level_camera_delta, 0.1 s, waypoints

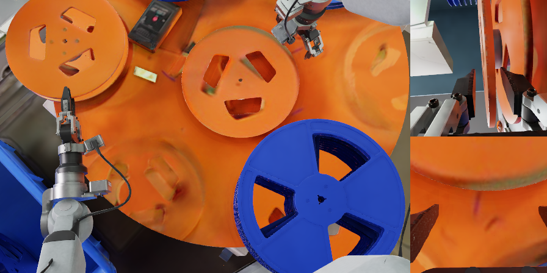R 211 1167 505, -2 100 -2, -59 0 81, 100. L -315 1138 367, -11 1 99, 0 100 -1, 26. Camera 1206, 0 97 23, 100 0 0

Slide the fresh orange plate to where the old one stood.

R484527490500503500500 L510480430484507484501
